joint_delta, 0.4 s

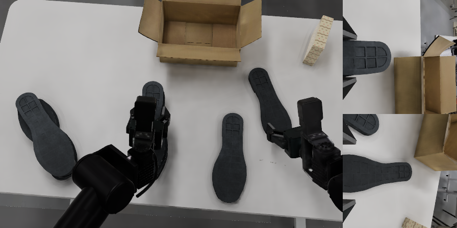R joints -40 -51 60 -91 -68 29 -14, 548 -224 73, 65 28 -71, 39 -92 0, 79. L joints -10 14 -26 -102 36 40 41, 528 117 81, 82 4 -57, 4 -100 -1, 57. Camera 142 6 1094, 36 5 -93, 15 -99 0

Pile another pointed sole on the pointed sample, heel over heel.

R500500500500500500500501 L491512477521516470506470
